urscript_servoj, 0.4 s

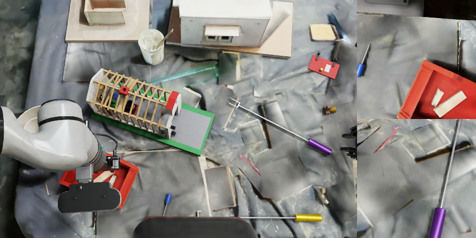R joints 13 59 -94 -77 -90 -83 98, 311 -407 76, 18 24 -95, 97 -23 12, 29. L joints 82 51 -8 118 72 57 -84, 241 177 122, 2 5 -100, -7 100 5, 32. Camera 108 2 853, 32 1 -95, 0 -100 -1
servoj([0.2207, 1.0337, -1.6348, -1.3514, -1.5639, -1.4447, 1.7089]) # right
rq_move(141) # right
servoj([1.4353, 0.8855, -0.1394, 2.0527, 1.2596, 0.9961, -1.4579]) # left
rq_move(129) # left

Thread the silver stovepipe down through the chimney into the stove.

servoj([0.2117, 0.9506, -1.6502, -1.4258, -1.6434, -1.4467, 1.5357]) # right
rq_move(138) # right
rq_move(126) # left
